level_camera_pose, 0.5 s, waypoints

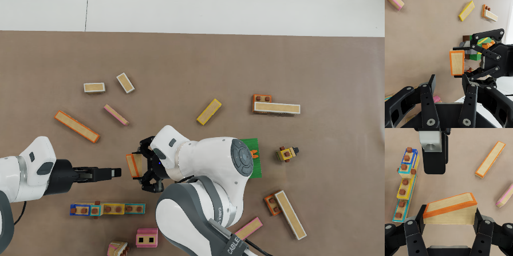R -139 695 -2, -71 70 -5, -7 0 100, 64. L -196 656 -19, 64 76 4, 76 -65 0, 52. Camera 864, 2 99 15, 100 -2 0
R465674249429570495493500600064 L451664245564576504576435500052

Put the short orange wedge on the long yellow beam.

R466673249429570495493500600023 L457663248571571505570429505052
